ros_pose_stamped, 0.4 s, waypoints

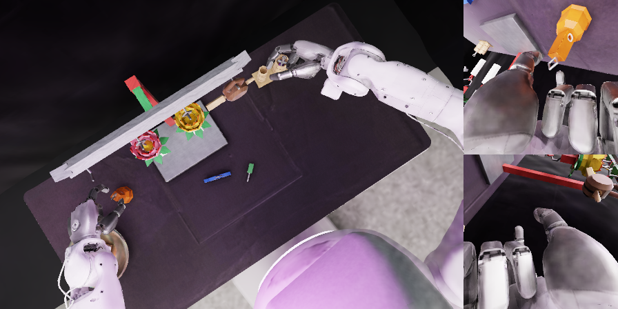R 545 -230 205, 18 92 -36, -72 37 59, 31, tips -52 -74 196, -49 -114 197, -27 -77 97, -7 -80 91, 11 -88 81. L 536 324 101, 17 -47 -87, 94 35 0, 41, tips -52 70 195, -50 120 195, -27 77 97, -6 80 92, 12 87 83. Camera 379 24 1045, 6 -5 -100, -58 -81 0
right_pose: {position: {x: 0.5450, y: -0.2297, z: 0.2046}, orientation: {x: -0.283, y: 0.774, z: 0.486, w: 0.291}}
right_gripper: {position: 0.0311}
right_thumb: {thumb_x: -0.0518, thumb_y: -0.0735, thumb_z: 0.1962}
right_index: {index_x: -0.0485, index_y: -0.1144, index_z: 0.1966}
right_middle: {middle_x: -0.0270, middle_y: -0.0772, middle_z: 0.0966}
right_ring: {ring_x: -0.0067, ring_y: -0.0799, ring_z: 0.0908}
right_little: {little_x: 0.0111, little_y: -0.0878, little_z: 0.0809}
left_pose: {position: {x: 0.5357, y: 0.3236, z: 0.1010}, orientation: {x: 0.551, y: 0.794, z: -0.149, w: 0.209}}
left_gripper: {position: 0.0408}
left_thumb: {thumb_x: -0.0516, thumb_y: 0.0701, thumb_z: 0.1951}
left_index: {index_x: -0.0501, index_y: 0.1195, index_z: 0.1953}
left_middle: {middle_x: -0.0272, middle_y: 0.0771, middle_z: 0.0971}
left_ring: {ring_x: -0.0064, ring_y: 0.0803, ring_z: 0.0923}
left_little: {little_x: 0.0120, little_y: 0.0874, little_z: 0.0832}

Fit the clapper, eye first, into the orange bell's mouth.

right_pose: {position: {x: 0.5622, y: -0.2581, z: 0.1765}, orientation: {x: -0.452, y: 0.791, z: 0.324, w: 0.253}}
right_gripper: {position: 0.0309}
right_index: {index_x: -0.0486, index_y: -0.1145, index_z: 0.1967}
right_middle: {middle_x: -0.0271, middle_y: -0.0773, middle_z: 0.0965}
right_ring: {ring_x: -0.0066, ring_y: -0.0798, ring_z: 0.0909}
left_pose: {position: {x: 0.5357, y: 0.3236, z: 0.1010}, orientation: {x: 0.551, y: 0.794, z: -0.150, w: 0.209}}
left_gripper: {position: 0.0442}
left_thumb: {thumb_x: -0.0515, thumb_y: 0.0703, thumb_z: 0.1950}
left_index: {index_x: -0.0499, index_y: 0.1191, index_z: 0.1952}
left_ring: {ring_x: -0.0065, ring_y: 0.0803, ring_z: 0.0922}
